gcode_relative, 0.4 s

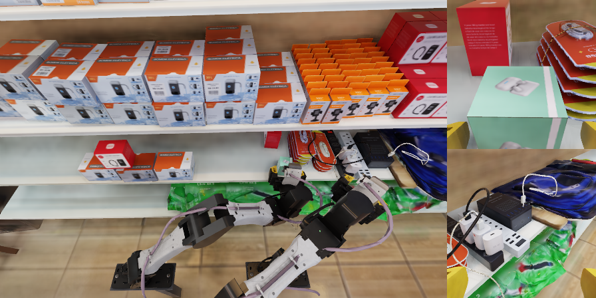R 173 -459 188, 62 -76 -19, -78 -63 -1, 74. L 339 -297 43, 98 -14 -11, -14 -99 0, 74. Camera -111 -55 748, 62 0 -78, -1 -100 -1

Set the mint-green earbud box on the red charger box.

T1 G91 G1 X0.0 Y0.0 Z0.0 A0.0 B0.0 C0.0 S72.7
T2 G91 G1 X0.9 Y0.5 Z-0.5 A0.0 B0.0 C0.0 S69.7
